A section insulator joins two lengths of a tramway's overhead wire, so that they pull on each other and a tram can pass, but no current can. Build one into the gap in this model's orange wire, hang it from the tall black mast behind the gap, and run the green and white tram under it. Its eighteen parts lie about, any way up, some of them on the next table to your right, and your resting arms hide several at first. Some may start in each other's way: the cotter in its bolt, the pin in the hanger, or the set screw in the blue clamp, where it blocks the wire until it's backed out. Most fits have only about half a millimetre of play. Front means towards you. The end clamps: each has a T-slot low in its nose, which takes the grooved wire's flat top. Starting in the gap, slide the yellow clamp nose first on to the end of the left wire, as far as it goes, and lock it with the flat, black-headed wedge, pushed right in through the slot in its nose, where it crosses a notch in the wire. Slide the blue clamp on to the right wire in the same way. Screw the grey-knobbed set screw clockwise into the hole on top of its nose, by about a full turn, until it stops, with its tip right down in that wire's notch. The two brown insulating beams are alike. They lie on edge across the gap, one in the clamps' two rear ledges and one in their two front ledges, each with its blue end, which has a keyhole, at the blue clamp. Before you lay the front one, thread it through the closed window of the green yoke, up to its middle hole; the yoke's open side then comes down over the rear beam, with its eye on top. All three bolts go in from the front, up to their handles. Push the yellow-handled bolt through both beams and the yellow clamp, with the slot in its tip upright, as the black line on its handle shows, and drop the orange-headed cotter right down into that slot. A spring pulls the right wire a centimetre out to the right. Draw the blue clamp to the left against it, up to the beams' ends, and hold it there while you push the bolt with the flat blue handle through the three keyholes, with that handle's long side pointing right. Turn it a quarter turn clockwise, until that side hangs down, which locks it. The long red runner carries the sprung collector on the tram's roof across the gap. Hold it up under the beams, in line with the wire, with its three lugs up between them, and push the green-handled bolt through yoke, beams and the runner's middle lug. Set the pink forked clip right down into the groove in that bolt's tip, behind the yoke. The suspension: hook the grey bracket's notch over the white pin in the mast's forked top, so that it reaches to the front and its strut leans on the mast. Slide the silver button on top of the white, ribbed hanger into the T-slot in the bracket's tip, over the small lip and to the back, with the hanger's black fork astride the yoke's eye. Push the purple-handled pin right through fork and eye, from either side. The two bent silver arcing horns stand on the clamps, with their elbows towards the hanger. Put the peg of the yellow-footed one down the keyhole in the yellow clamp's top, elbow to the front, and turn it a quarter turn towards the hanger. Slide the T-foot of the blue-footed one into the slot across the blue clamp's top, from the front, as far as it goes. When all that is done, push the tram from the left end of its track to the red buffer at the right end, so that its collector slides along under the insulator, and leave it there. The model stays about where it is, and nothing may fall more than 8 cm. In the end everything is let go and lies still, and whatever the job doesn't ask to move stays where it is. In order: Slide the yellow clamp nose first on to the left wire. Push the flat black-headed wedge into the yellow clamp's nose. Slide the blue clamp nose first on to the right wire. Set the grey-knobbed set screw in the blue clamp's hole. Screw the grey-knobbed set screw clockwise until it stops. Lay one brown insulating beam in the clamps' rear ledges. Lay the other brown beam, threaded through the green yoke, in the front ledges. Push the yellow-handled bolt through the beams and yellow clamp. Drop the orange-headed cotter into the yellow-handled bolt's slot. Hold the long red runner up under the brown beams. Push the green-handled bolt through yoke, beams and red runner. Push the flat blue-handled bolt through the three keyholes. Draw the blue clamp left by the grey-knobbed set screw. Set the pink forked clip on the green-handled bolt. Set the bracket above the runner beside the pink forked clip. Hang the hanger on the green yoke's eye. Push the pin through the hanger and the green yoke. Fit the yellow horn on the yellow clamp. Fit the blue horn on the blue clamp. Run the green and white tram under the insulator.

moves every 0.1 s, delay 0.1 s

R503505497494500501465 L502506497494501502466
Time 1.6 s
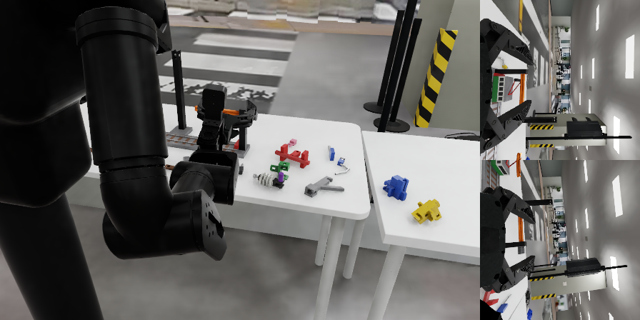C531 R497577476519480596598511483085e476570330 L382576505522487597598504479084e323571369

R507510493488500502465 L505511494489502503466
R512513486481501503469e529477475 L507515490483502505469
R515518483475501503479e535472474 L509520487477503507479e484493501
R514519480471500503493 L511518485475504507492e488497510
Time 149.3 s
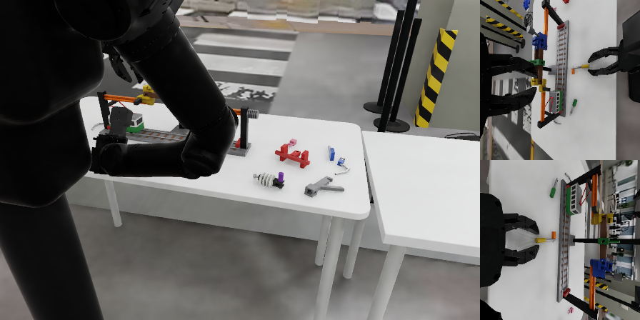C531 R432635485521550584597500476031e487571389 L419579511512587548404498527026e330510462

R504504508500501499468
R503500503500501500468
R502499501500500500477
R502500501500500500485
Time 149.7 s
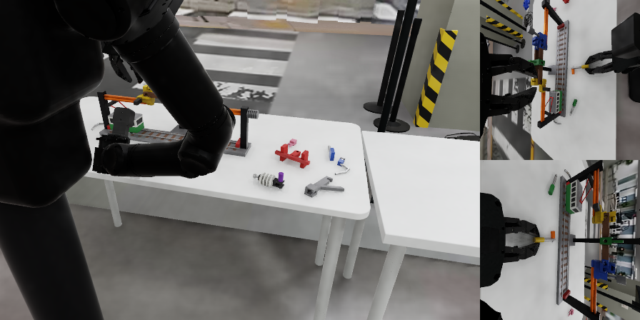C531 R433636487521550584597500476015e486571390 L419579511512587548404498527026e330510462

R502500501500500500485e499502497
R502500501500500500485
R501493500
R500486500
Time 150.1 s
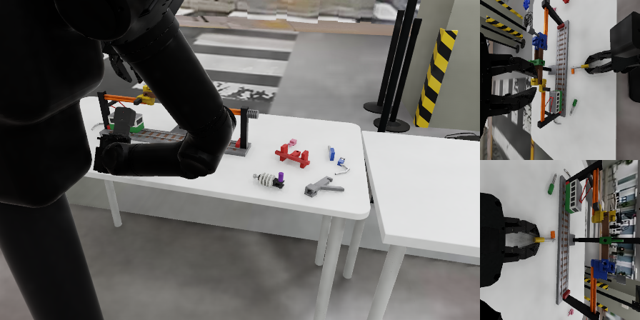C531 R433635487521550584597500476015e487571390 L419579511512587548404498527026e330510462

R500478501
R500475501
R500478502
R500483502
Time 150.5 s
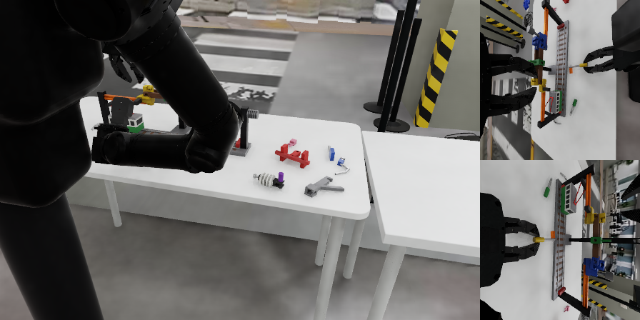C531 R433627487521550584597500476015e489570390 L419579511512587548404498527026e330510462

R501491502e500502496
R501496502e498503495
hold
hold
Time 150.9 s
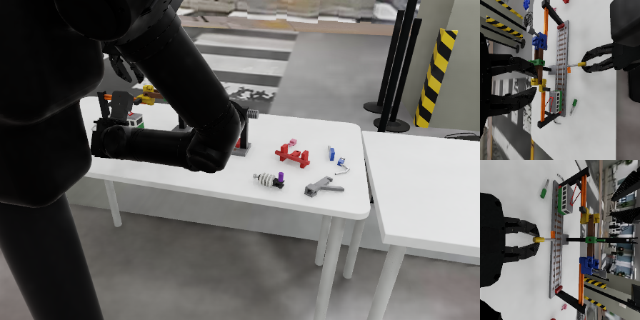C531 R433625487521550584597500476016e490570390 L419579511512587548404498527026e330510462

hold
hold
hold
hold
hold
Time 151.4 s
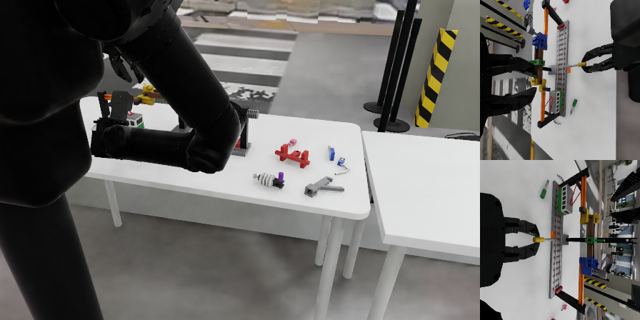C531 R433625487521550584597500476016e490570389 L419579511512587548404498527026e330510462

R499498501501500504490
R497495502502501507490
R497493503503501511490
R495491504504501515490
R497491504504502516490
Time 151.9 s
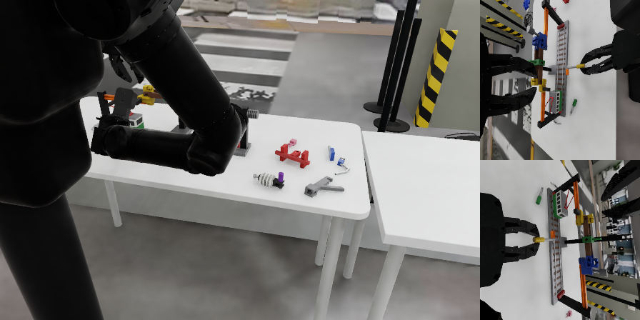C531 R430621489513549586596517476016e491570387 L419579511512587548404498527026e330510462

R496491504504501516490
R496491503504501516490
R497490503504501516490
R496490504504501516490
